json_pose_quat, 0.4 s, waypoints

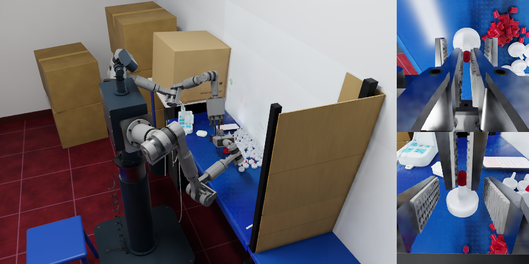R 462 58 101, 17 89 -42, 98 -18 0, 44. L 463 59 128, -6 -30 -95, 98 -19 0, 7. Camera -269 -1451 1275, 31 76 -56, 93 -38 0
{"right": {"position": [0.462, 0.058, 0.101], "rotation": [0.344, -0.650, -0.538, -0.412], "gripper": 0.044}, "left": {"position": [0.463, 0.059, 0.128], "rotation": [0.101, 0.762, 0.629, -0.119], "gripper": 0.007}}

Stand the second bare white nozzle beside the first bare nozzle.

{"right": {"rotation": [0.344, -0.648, -0.538, -0.415], "gripper": 0.025}, "left": {"position": [0.464, 0.060, 0.127], "rotation": [0.096, 0.761, 0.631, -0.116], "gripper": 0.000}}
